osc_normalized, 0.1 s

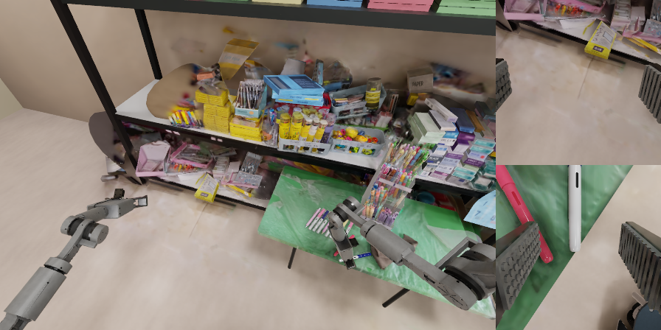R 460 -367 53, 7 -37 -93, -98 -19 0, 55. L 613 443 230, 75 0 -66, 1 -100 2, 81. Base. Camera 60 0 957, 71 1 -71, 0 -100 -1

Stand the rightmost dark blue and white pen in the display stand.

[0.000, 0.001, -0.021, 0.001, 0.000, 0.006, 0.46, 0.000, 0.000, 0.000, 0.000, 0.000, 0.000, -1.00, 0.000, 0.000, 0.000]
